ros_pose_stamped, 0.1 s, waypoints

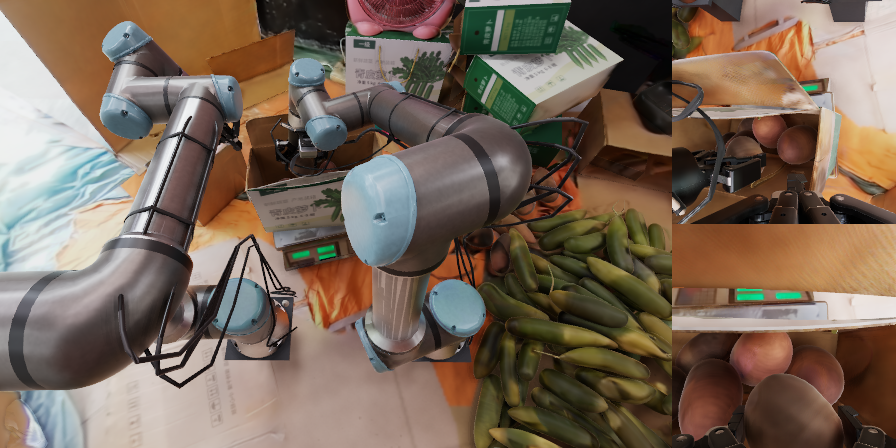R 422 131 321, -3 15 -99, -18 97 16, 75. L 378 268 465, 6 -37 -93, -17 91 -38, 0. Camera -198 5 1128, 47 3 -88, 1 -100 -2
right_pose: {position: {x: 0.4216, y: 0.1306, z: 0.3210}, orientation: {x: 0.090, y: -0.993, z: -0.078, w: 0.007}}
right_gripper: {position: 0.0748}
left_pose: {position: {x: 0.3784, y: 0.2677, z: 0.4649}, orientation: {x: -0.089, y: 0.977, z: -0.193, w: 0.015}}
left_gripper: {position: 0.0002}

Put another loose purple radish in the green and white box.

right_pose: {position: {x: 0.4236, y: 0.1306, z: 0.3150}, orientation: {x: 0.090, y: -0.993, z: -0.078, w: 0.009}}
right_gripper: {position: 0.0353}
left_pose: {position: {x: 0.3782, y: 0.2672, z: 0.4644}, orientation: {x: -0.090, y: 0.978, z: -0.187, w: 0.016}}
